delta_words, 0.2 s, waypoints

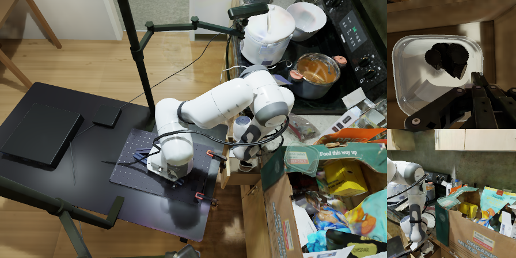R 278 1262 507, 12 98 -16, -98 14 12, 1. Camera 1513, 0 88 48, 100 0 0

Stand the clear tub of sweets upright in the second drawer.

R down 12 cw 1 close 1
